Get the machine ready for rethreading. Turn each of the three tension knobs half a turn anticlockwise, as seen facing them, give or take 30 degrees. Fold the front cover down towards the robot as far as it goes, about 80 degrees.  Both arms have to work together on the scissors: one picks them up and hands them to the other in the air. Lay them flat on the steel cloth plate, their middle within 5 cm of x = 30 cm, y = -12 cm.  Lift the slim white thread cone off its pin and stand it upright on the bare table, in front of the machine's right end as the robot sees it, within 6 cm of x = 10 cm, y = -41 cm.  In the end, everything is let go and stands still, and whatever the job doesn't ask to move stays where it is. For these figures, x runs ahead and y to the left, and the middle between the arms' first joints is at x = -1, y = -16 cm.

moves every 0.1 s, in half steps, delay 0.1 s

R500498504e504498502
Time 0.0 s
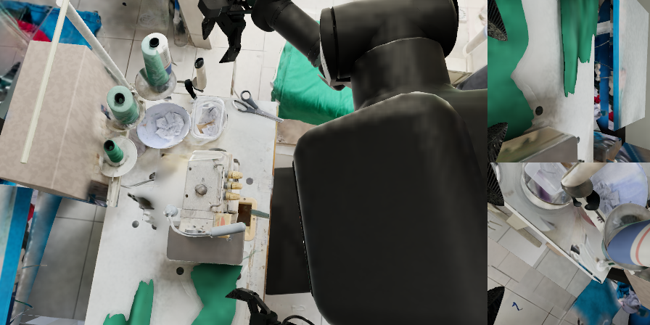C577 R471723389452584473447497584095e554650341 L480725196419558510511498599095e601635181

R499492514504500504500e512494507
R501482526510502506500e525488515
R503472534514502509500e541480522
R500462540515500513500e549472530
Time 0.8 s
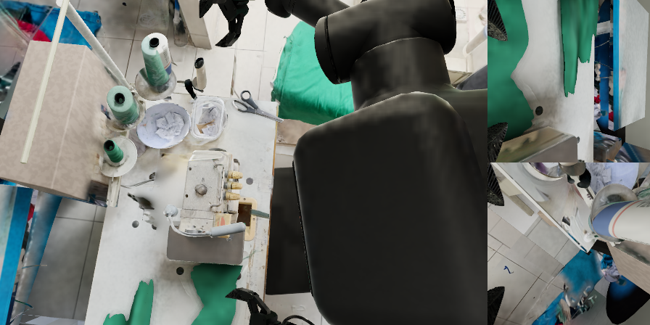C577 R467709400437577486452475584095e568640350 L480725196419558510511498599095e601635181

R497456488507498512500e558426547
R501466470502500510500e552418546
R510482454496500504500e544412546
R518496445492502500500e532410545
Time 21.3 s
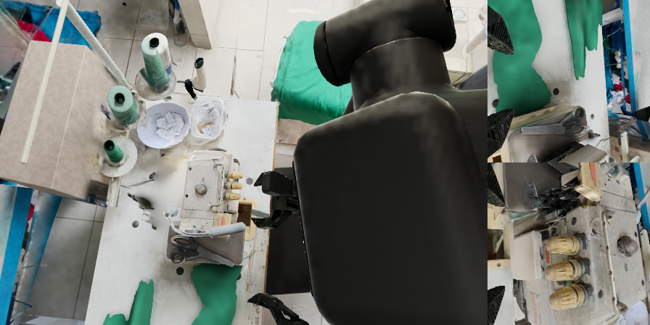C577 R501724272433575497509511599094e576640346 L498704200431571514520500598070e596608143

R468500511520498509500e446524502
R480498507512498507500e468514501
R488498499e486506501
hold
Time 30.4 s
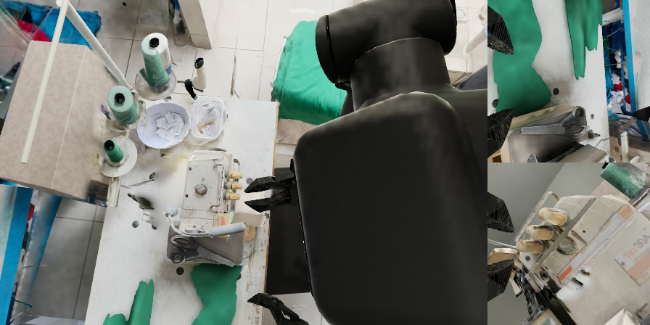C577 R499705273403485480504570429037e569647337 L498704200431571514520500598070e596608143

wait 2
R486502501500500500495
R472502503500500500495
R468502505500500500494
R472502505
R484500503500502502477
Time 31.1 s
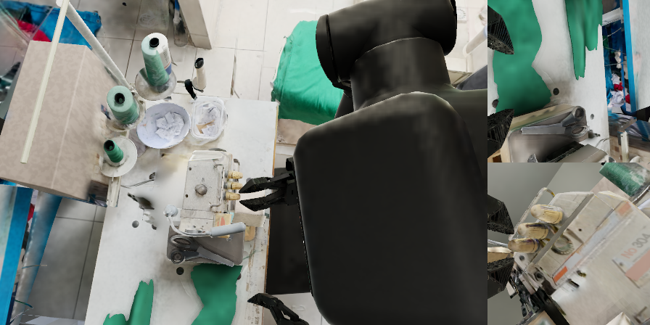C577 R495706273403486479505571429032e568648338 L498704200431571514520500598070e596608143

R492500504500502502478
R498500502500500500484
R498500502500500500492
R498500502500500500492
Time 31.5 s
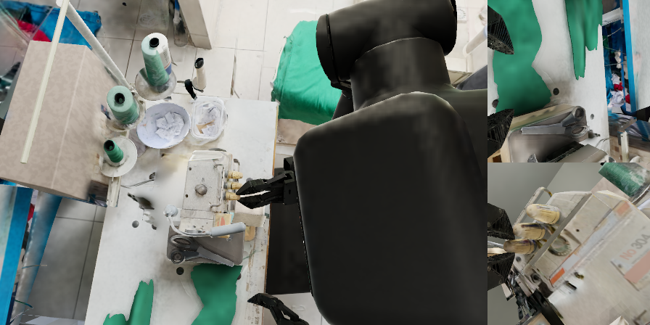C577 R494706273403485479504571429018e567647338 L498704200431571514520500598070e596608143

R498500502500500500492
R498500500516498499490
R498500500534494495490
R498500500540492494490
R498500500538492494490
R498500500538492494490
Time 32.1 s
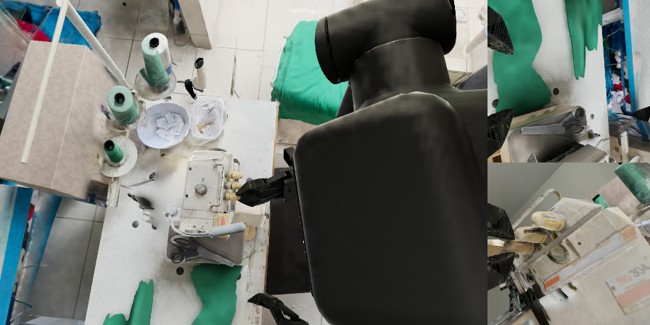C577 R494706273404494472509585449018e571644343 L498704200431571514520500598070e596608143

R498500500540492492490
R498500500540492492490
R498500502538494494490
R498500502538494494490
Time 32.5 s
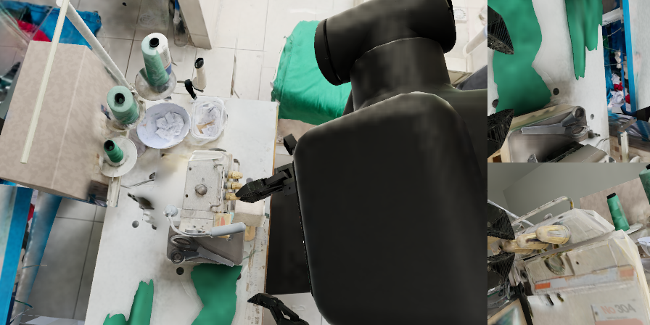C577 R494707273406507466516596478018e574639348 L498704200431571514520500598070e596608143

R498500502538494494490
R498500502538494494490
R498500502538492494490
R500500502538492494490
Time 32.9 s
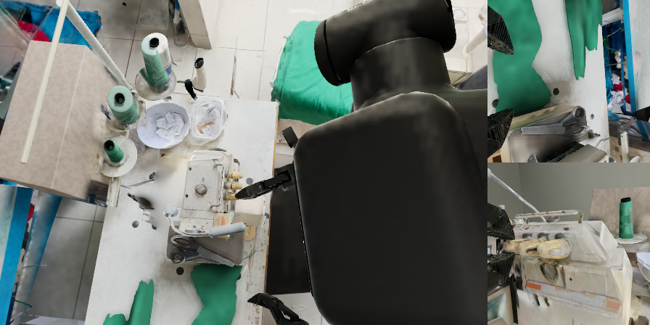C577 R494707273409522466520598508018e574637350 L498704200431571514520500598070e596608143

R498500502540492494490
R498500502540494496490
R498500502538494496490
R498500502538492496490
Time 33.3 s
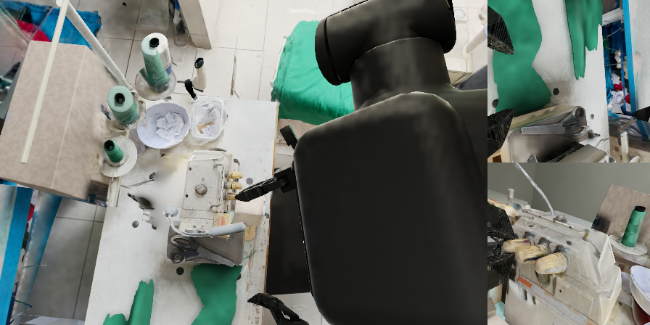C577 R494707273412536469524590538018e572637352 L498704200431571514520500598070e596608143

R498500502538492496490
R498500502540492496490
R498500502540492496490
R498500502522496497490
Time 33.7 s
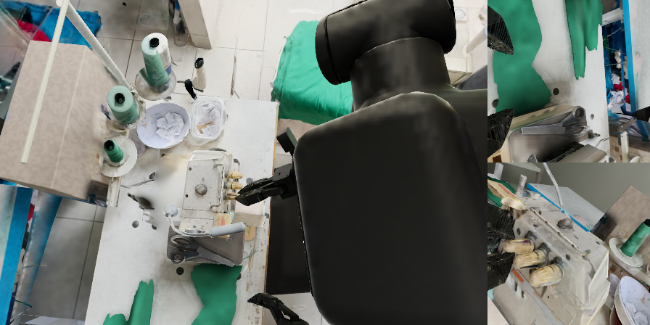C577 R494708273415548477524573564018e571638352 L498704200431571514520500598070e596608143

hold
hold
hold
R498498502500500500514
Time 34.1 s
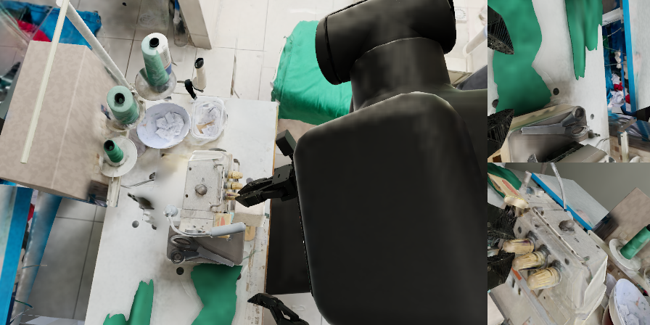C577 R494708273416550479524569568018e571638352 L498704200431571514520500598070e596608143

R498498502500500500514
R514496499494502502514
R530496495488502501507
R534498491464506502500
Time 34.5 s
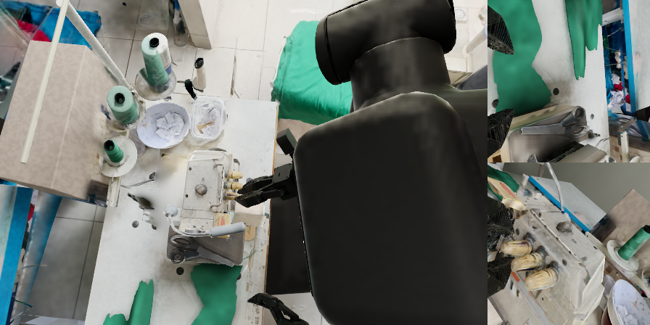C577 R495707273415548478523571566031e571638352 L498704200431571514520500598070e596608143

R520500495466506503500
R516502495464506504500
R510496496464506506500
R510500496460508504500
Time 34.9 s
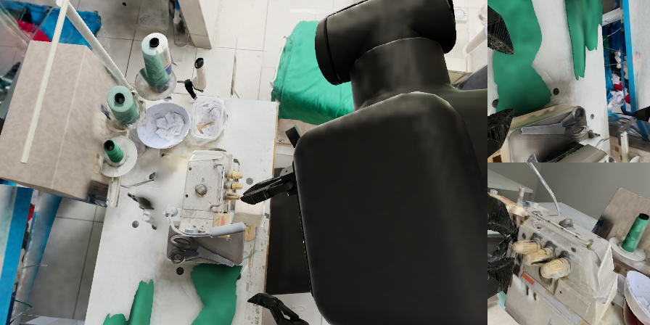C577 R498706273412538470523587543032e572637352 L498704200431571514520500598070e596608143

R504498498464508504500
R500496498450510506500
R500496498430514509500
R500496506423518511500
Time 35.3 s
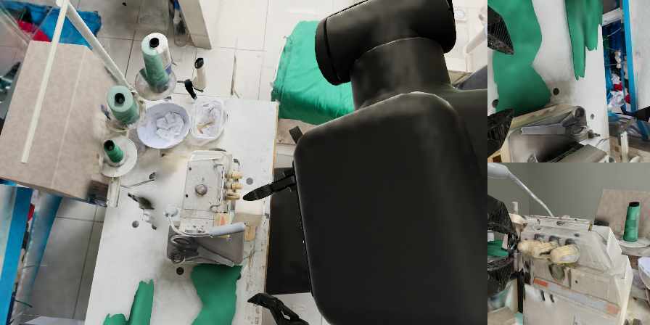C577 R499706271409522465520598507032e573637351 L498704200431571514520500598070e596608143

R498502508425518511500
R498504506425516511500
R496504504425516511500
R496504502425516511500
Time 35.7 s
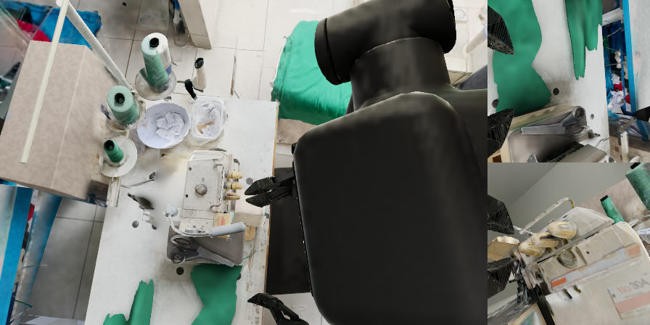C577 R500705273404495472510586449032e572642345 L498704200431571514520500598070e596608143

R480508499460508506500
R468512497492500502500
R472506503
R478504503
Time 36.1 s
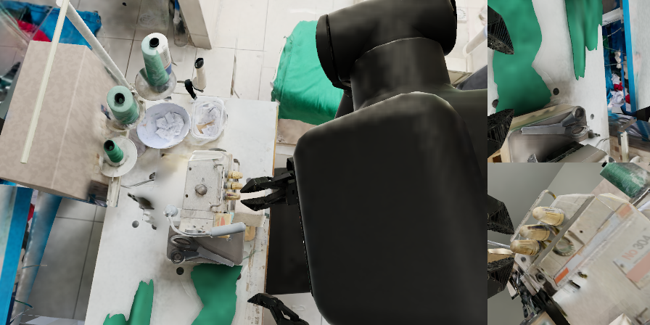C577 R496706273403485479504571429032e568647338 L498704200431571514520500598070e596608143

R488502499500500500477
R496500500500500500477
R502500498500500498482
R500498502500502500491
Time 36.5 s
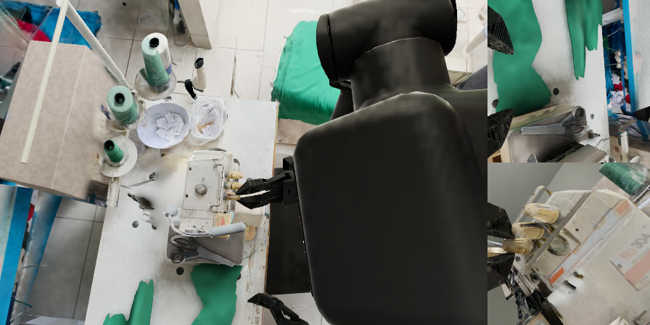C577 R494706273403485479505571430019e566648338 L498704200431571514520500598070e596608143

R500498502500502500491
R500498502500502502491
R500498500516498499490
R500500500534494495490
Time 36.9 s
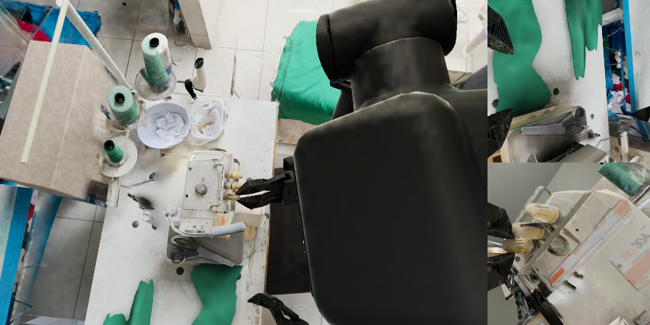C577 R494707273403486479505573431019e567647339 L498704200431571514520500598070e596608143

R502500500538492494490
R502500500538492494490
R500500500540492494490
R502500500540492494490
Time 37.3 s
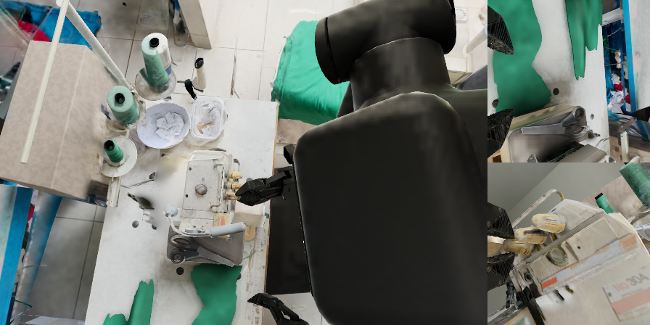C577 R494707273404497471511589455019e571643345 L498704200431571514520500598070e596608143

R502500500538492494490
R500500500538492494490
R500500500540492494490
R502500500540492494490
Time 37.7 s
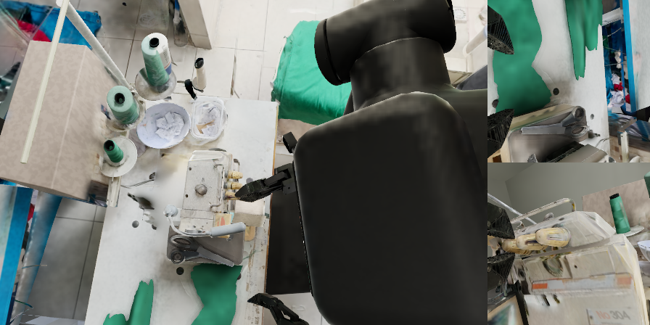C577 R494707273407511466517597485019e573639349 L498704200431571514520500598070e596608143

R502498500538494494490
R500498500538494494490
R500500500538492494490
R502500500538492494490
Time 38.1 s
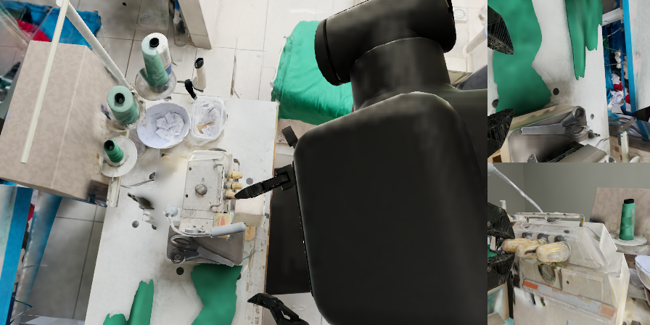C577 R494707273409526466521596515019e573637351 L498704200431571514520500598070e596608143

R502500500538492494490
R500500500538492494490
R500500500540492496490
R500500500540492496490
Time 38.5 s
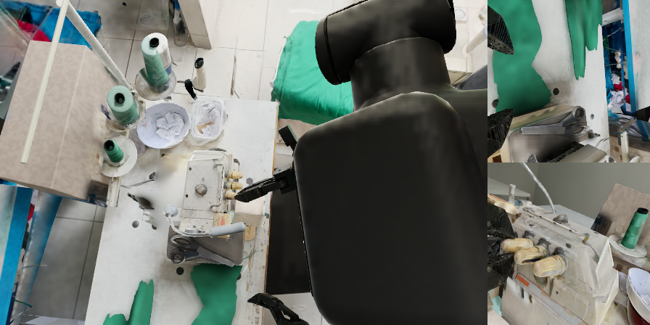C577 R494708273413539471524586544019e571638352 L498704200431571514520500598070e596608143

R500500502538492496490
R500500502538492496490
R500498500522496497490
hold
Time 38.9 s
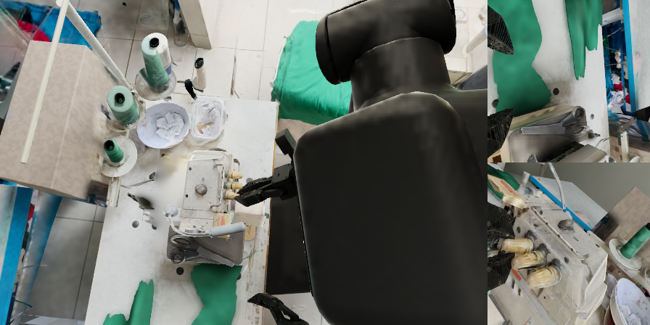C577 R494708273416549478524570567019e570638352 L498704200431571514520500598070e596608143

hold
hold
hold
R500498500500500500514
R500498500500500500513
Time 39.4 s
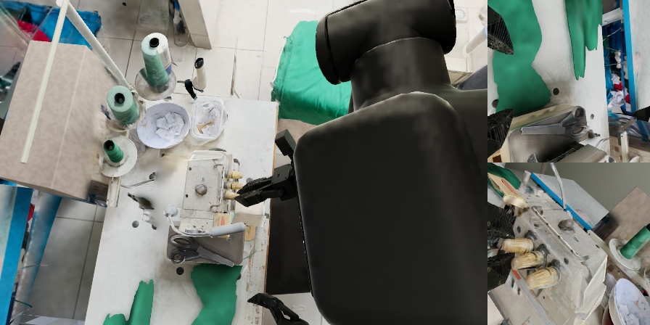C577 R494708273416550479524569568020e570638352 L498704200431571514520500598070e596608143

R514496499494500502512
R530498497490502502506
R534502499466506503500
R524506501466508503500
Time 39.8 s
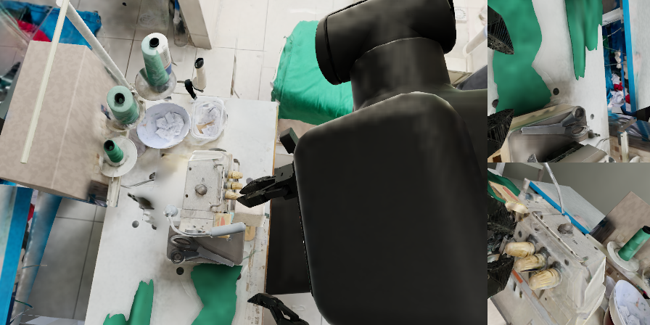C577 R496706273414545475523576561032e571638352 L498704200431571514520500598070e596608143

R520506505466506503500
R514502505464506504500
R510504506462508506500
R506502506466508505500
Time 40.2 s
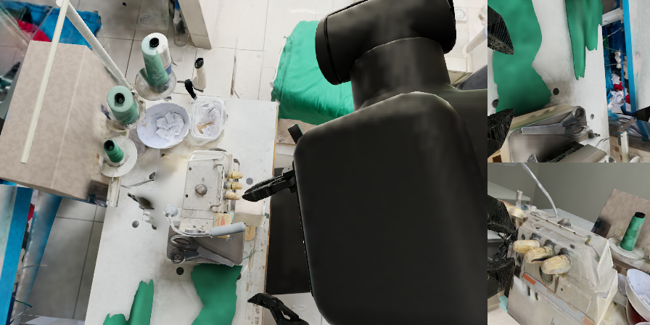C577 R499706274411534469522591536032e572637352 L498704200431571514520500598070e596608143

R504502508456508506500
R502500508464506506500
R501504518456510506500
R505502514432514509500
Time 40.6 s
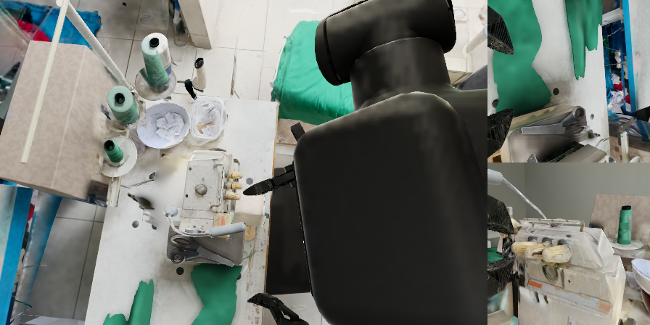C577 R499705275408518466518598505032e573637352 L498704200431571514520500598070e596608143

R503506522425516513500
R501508522427514513500
R497510520427514513500
R495508518425514513500
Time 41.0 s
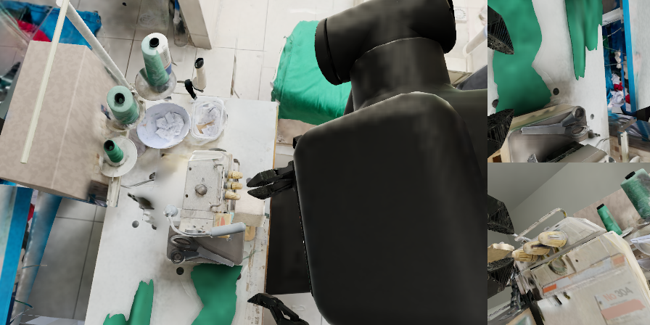C577 R501704278404491473506586450032e571641347 L498704200431571514520500598070e596608143

R480512509460506508500
R466514501492500502500
R468506503
R476504503
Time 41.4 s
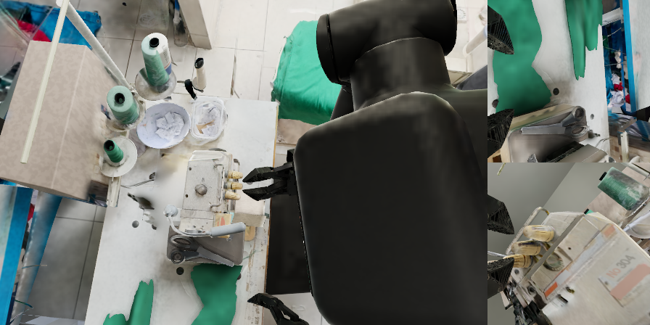C577 R497705280404480480500571430032e566647340 L498704200431571514520500598070e596608143

R488504503500500500477
R496504502500500500477e506500494
R500504502500500498482e508500496
R500500504500504500493
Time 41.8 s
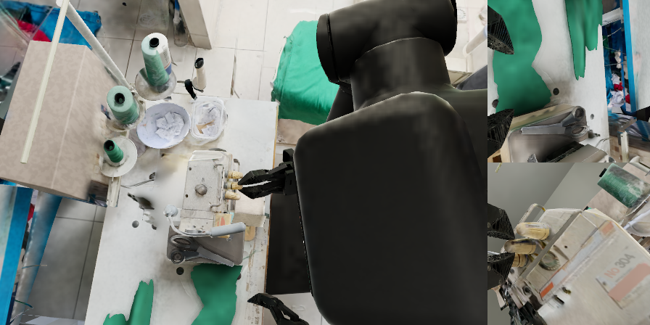C577 R495706280404481479501571430017e566647340 L498704200431571514520500598070e596608143

R500500504500502500493
R500500504500502500493
R500500504518498497490
R500502502534496493490
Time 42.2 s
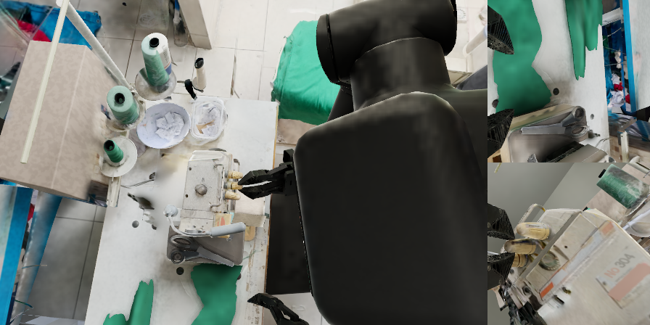C577 R495706280404482479501573432017e567647340 L498704200431571514520500598070e596608143

R500502502540494494490
R500500504540494494490
R500500504540494494490
R500500504540496494490
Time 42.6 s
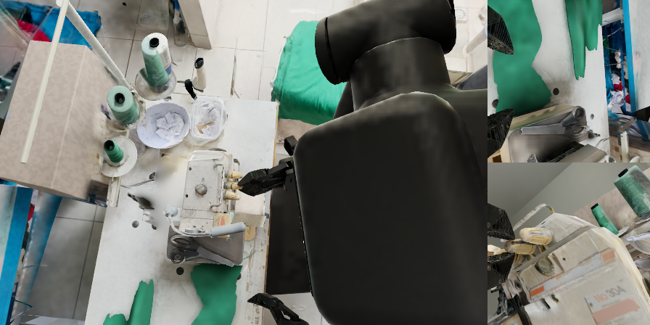C577 R495706280405493471507589456017e571641347 L498704200431571514520500598070e596608143

R500500504540496494490
R500500504540496494490
R500500504540494494490
R500500504540494494490
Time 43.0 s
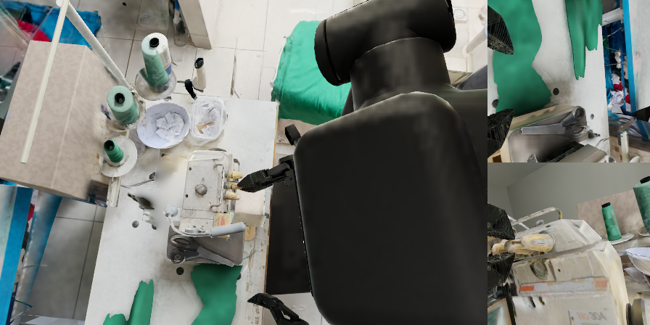C577 R495707280406507467512598485017e574637351 L498704200431571514520500598070e596608143

R500500504540496494490e514486509
R500500504540496494490e512490505
R500500504540496494490
R500498504540496494490
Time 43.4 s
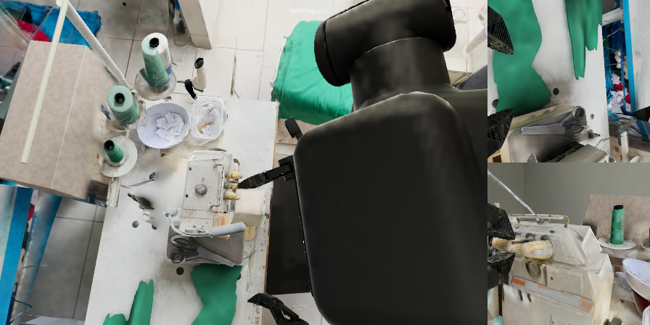C577 R495707280408521467517597516017e575635353 L498704200431571514520500598070e596608143

R500498504540496494490
R500498504540494494490
R500498504540494496490
R500498504540494496490
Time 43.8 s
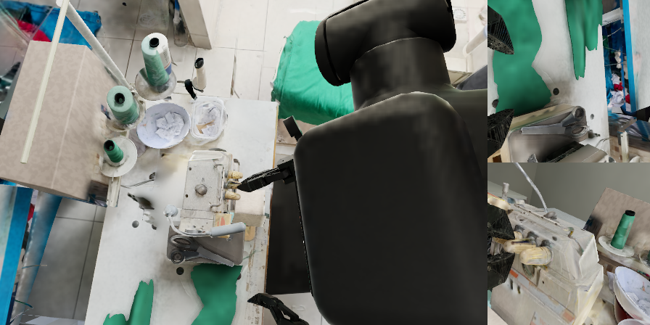C577 R495708280411536472521587545017e573635354 L498704200431571514520500598070e596608143

R498498504538496496490
R498498504538496496490
R498496504522498499490
R498496502
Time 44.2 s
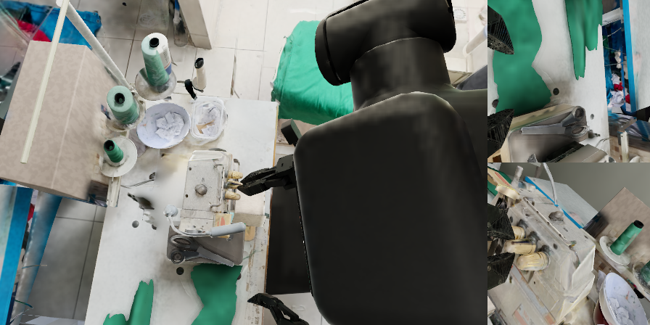C577 R495708280414546479521571568017e572635354 L498704200431571514520500598070e596608143

R498496502
R498496502
R498496502
R498496502
R498496502
R498496502
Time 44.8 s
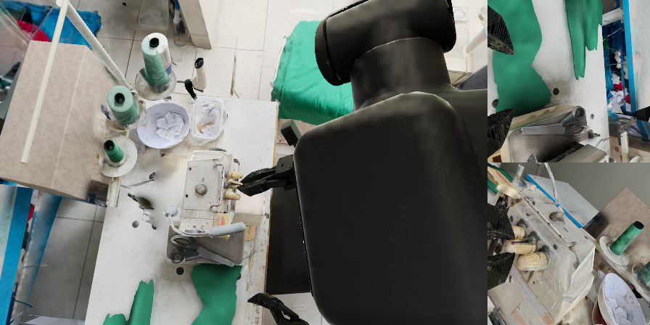C577 R495708280414546480521570568017e573635354 L498704200431571514520500598070e596608143

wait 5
R498498502500500500515
R498498502500500500515
R514496499494500500514
R532500493490502500507
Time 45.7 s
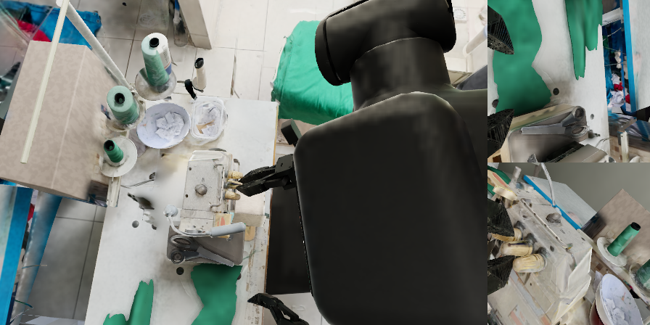C577 R495706281413544480521571567028e573635354 L498704200431571514520500598070e596608143

R534506491466504503500
R524508493464504502500
R516506495462504502500
R512504495464504502500
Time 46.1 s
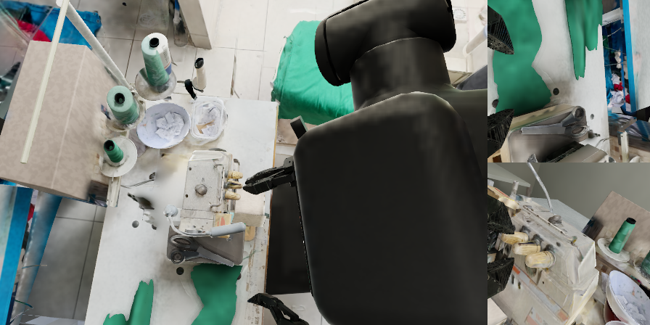C577 R499706280411536474520585550032e574635354 L498704200431571514520500598070e596608143

R508502496458504504500
R504502496464504504500
R500500502452508506500
R502502498430510509500
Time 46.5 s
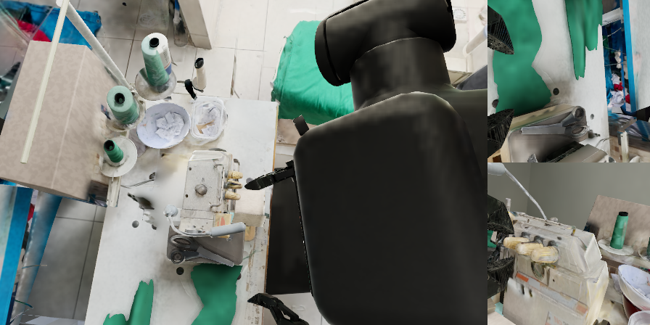C577 R500705279408523468517596521032e574635354 L498704200431571514520500598070e596608143

R498504504423512511500
R496504506425512511500
R494504504425512511500
R494506504423512511500
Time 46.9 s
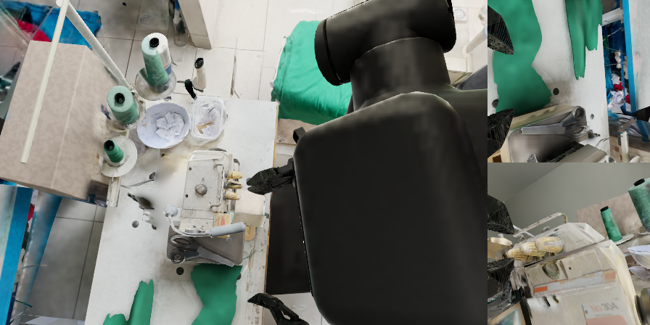C577 R501704279405496470508593464032e573639349 L498704200431571514520500598070e596608143

R492506502423512511500
R480510499458506506500e478536449
R466512497490500500500e491514478
R470506507
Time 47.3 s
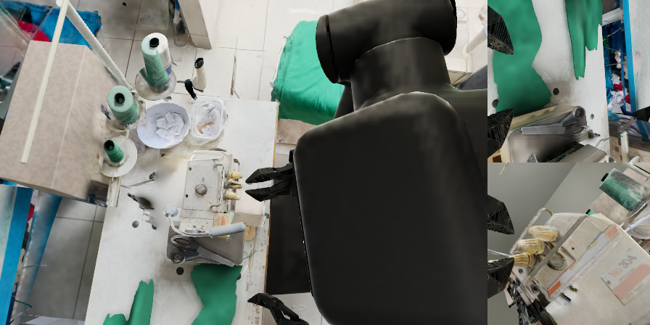C577 R499705280404480480500572430032e568647340 L498704200431571514520500598070e596608143

R478504505
R486502501498500500477
R494502502498500500477
R498502500498500500482
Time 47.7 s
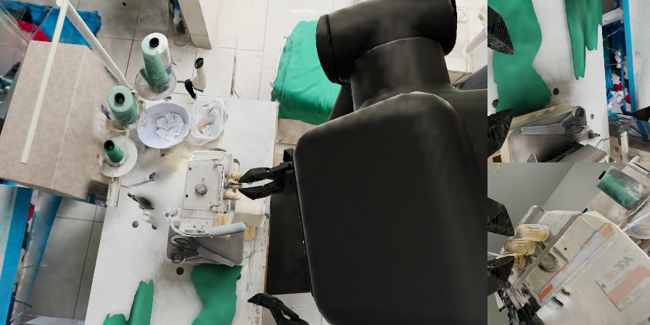C577 R495706280404481480500572430023e567647340 L498704200431571514520500598070e596608143

R498500500498500500492
R500500500498500500492
R500500500498500498492
R498502500516498497490
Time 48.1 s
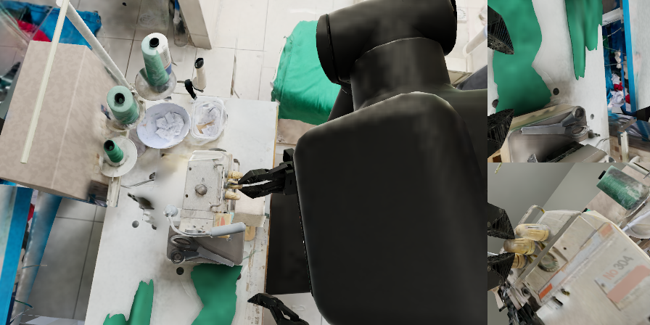C577 R495706281404480480500571430018e567647340 L498704200431571514520500598070e596608143

R500502500534496493490
R500502500540494492490
R500502500540494492490
R500502500540494492490
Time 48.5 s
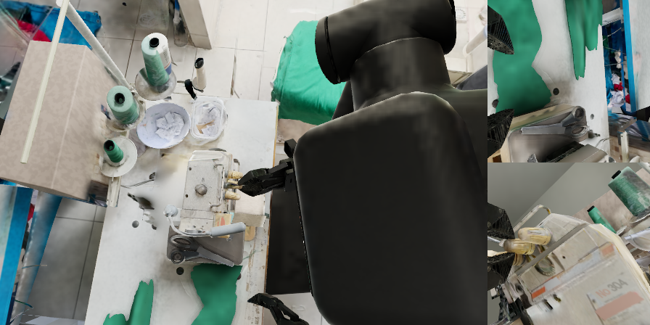C577 R495706280404489474504586449018e570643345 L498704200431571514520500598070e596608143

R500502500538494492490
R500502500538494492490
R500502502540494492490
R500502502540494492490
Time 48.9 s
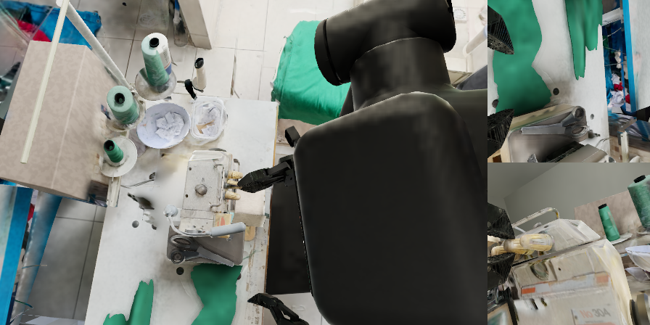C577 R495706280405503468510597478018e573638350 L498704200431571514520500598070e596608143

R500502502538494492490e518482509
R500502502538494492490e516486507
R500502502538496494490
R500502502538496494490
